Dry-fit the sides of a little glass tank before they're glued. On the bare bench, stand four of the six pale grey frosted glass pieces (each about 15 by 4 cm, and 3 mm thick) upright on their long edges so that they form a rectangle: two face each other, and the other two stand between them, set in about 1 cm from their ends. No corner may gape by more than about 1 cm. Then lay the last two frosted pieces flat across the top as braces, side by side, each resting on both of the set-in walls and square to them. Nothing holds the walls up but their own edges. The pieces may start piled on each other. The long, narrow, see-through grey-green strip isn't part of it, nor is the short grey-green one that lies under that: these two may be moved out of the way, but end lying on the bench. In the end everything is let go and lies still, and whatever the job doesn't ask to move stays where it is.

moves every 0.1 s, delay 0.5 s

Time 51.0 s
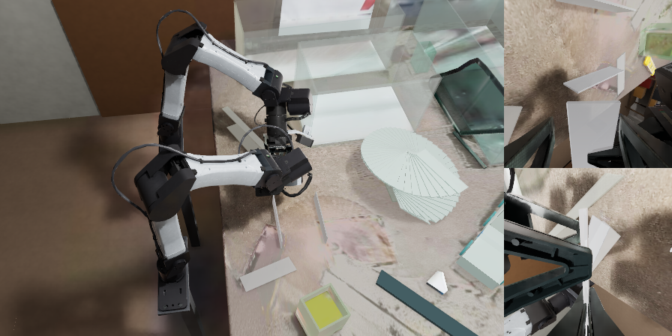C555 R505743418488573567507568427003 L516744421504572431513431429060

R530510496474501493498 L502498527519511490500
R531510495473502493498 L501499528520511491500
R532510495473502493498 L500499529520511492500
R532510495473503492498 L500499528520511492500
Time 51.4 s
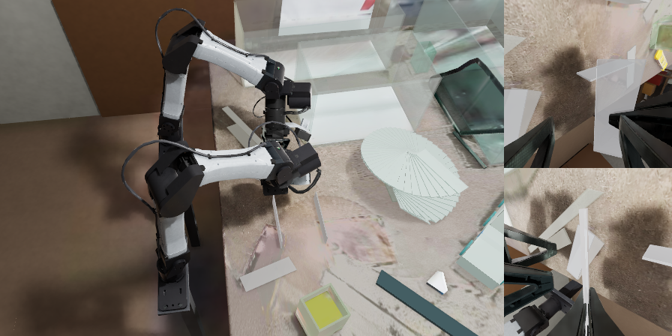C555 R511743416489582556508556418003 L514743428500578437511437423060

R531511494474503492498 L500499528520511492500
R529511493475504493498 L499498528520511492500
R522517491482504494498 L498496528520511492500
R515522490488504495498 L497495526519511492500
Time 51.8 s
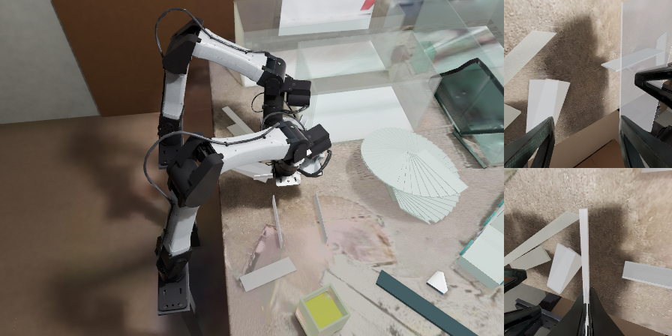C555 R519745417492594532513533406003 L512744435496588452500452412060

R507517489492504497498 L497494519515509493500
R503518490494504498498 L495496516513508495500
R499522490495503500498 L493498514512507497500
R497523489495503501498 L493498513511506498500
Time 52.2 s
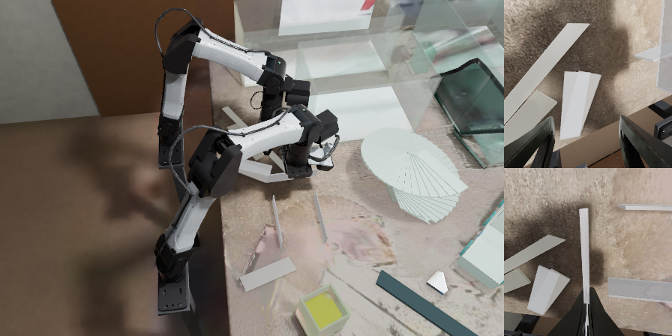C555 R528748418496600509515509402003 L510747443495595470489470405060

R496521490495503502498 L494497511509505497500
R497518490496503501498 L494496510507505497500
R497519490496503501498 L495495508507504497500
R497519489496503502498 L495495507507504497500
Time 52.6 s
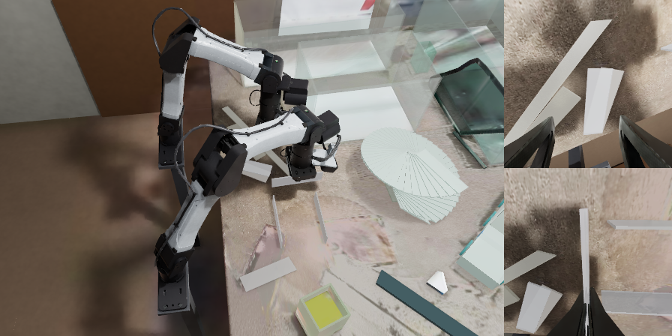C555 R531752417501600504515503401003 L510747449498599484480484403060

R497518489496503502498 L495496507507504498500
R498516490496503501498 L496496506505503498500
R497514490496503502498 L497495504503502498500
R497513490496503502498 L497495502502502498500
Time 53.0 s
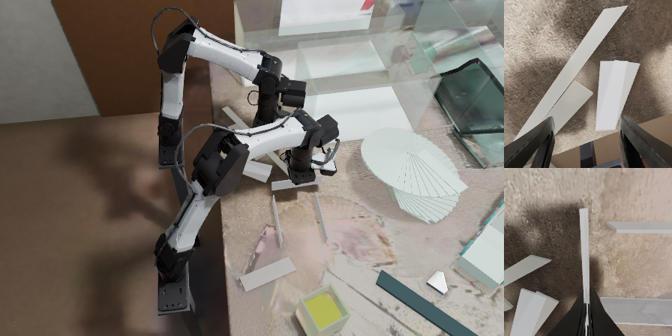C555 R531755416501600503515503401003 L508748452497600492476492403060

R497512490496503502498 L497495501501502498500
R497511490496503502498 L497495501
R497511490496503502498 L497495501
R498509493497503501498 L499495500
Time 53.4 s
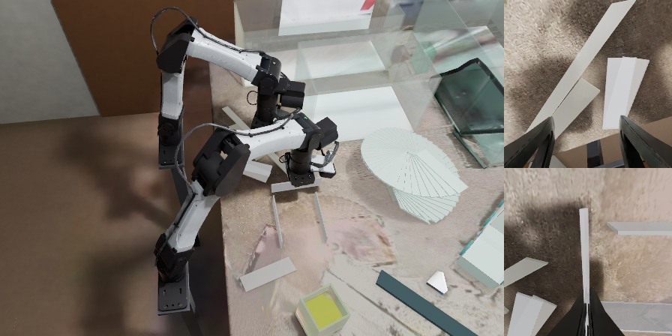C555 R531757416501600503515503401003 L508748454498600497474497404060

R499506495 L499498500
R500502497
hold
hold
